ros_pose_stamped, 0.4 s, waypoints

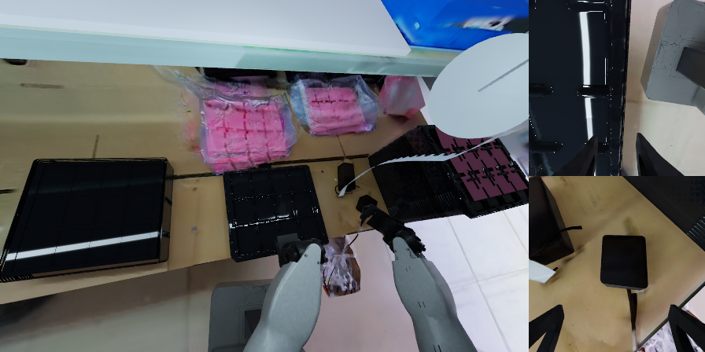R 497 -381 106, 55 -33 -77, -54 -84 -2, 87. L 374 -5 80, 0 0 -100, -99 -14 0, 32. Base. Camera 389 187 739, 36 -19 -91, -3 -98 19
right_pose: {position: {x: 0.4970, y: -0.3814, z: 0.1058}, orientation: {x: 0.901, y: -0.267, z: 0.332, w: 0.087}}
right_gripper: {position: 0.0871}
left_pose: {position: {x: 0.3737, y: -0.0049, z: 0.0795}, orientation: {x: 0.754, y: -0.657, z: -0.001, w: 0.000}}
left_gripper: {position: 0.0322}
base: {forward: 0.0000, left: 0.0000, turn_left: 0.000}

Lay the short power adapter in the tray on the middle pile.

right_pose: {position: {x: 0.4968, y: -0.3837, z: 0.1064}, orientation: {x: 0.900, y: -0.268, z: 0.332, w: 0.088}}
right_gripper: {position: 0.0888}
left_pose: {position: {x: 0.3578, y: 0.0438, z: 0.1312}, orientation: {x: 0.760, y: -0.649, z: 0.022, w: 0.015}}
left_gripper: {position: 0.0338}
base: {forward: 0.0000, left: 0.0000, turn_left: 0.001}
